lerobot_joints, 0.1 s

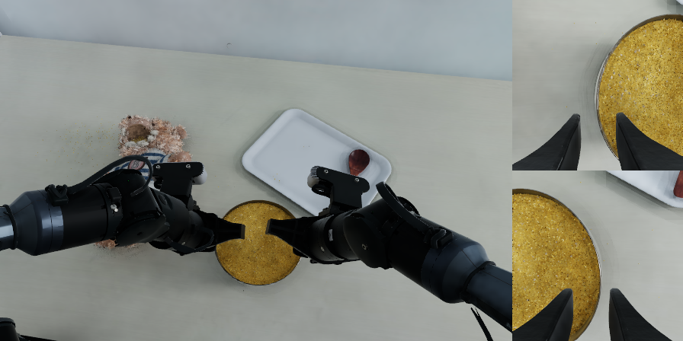R joints 45 85 -46 7 32 40, 231 -72 110, 25 24 -94, -1 -97 -25, 23. L joints -48 83 -43 10 33 -57, 224 87 108, 33 -21 -92, 3 -97 24, 26. Camera 4 -25 677, 52 8 -85, 15 -99 0
{"right_j1.pos": 44.7, "right_j2.pos": 85.4, "right_j3.pos": -45.9, "right_j4.pos": 6.5, "right_j5.pos": 32.5, "right_j6.pos": 40.3, "right_grip.pos": 23, "left_j1.pos": -47.7, "left_j2.pos": 82.7, "left_j3.pos": -43.2, "left_j4.pos": 9.8, "left_j5.pos": 32.7, "left_j6.pos": -56.6, "left_grip.pos": 26}

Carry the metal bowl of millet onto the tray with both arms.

{"right_j1.pos": 44.9, "right_j2.pos": 89.0, "right_j3.pos": -45.2, "right_j4.pos": 7.1, "right_j5.pos": 28.6, "right_j6.pos": 39.1, "right_grip.pos": 24, "left_j1.pos": -47.6, "left_j2.pos": 85.8, "left_j3.pos": -41.6, "left_j4.pos": 11.9, "left_j5.pos": 27.4, "left_j6.pos": -57.8, "left_grip.pos": 26}
